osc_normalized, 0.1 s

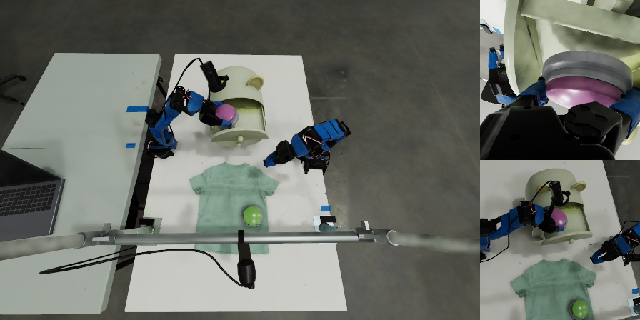R -94 -113 169, -33 68 -66, -83 12 54, 12. L 15 35 236, 1 -79 -61, 95 19 -23, 77. Camera -275 -21 671, 33 1 -94, 6 -100 1

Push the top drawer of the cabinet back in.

[-0.014, -0.001, 0.010, 0.000, 0.003, -0.004, 0.79, 0.000, 0.000, 0.000, -0.012, 0.000, 0.000, 0.20]
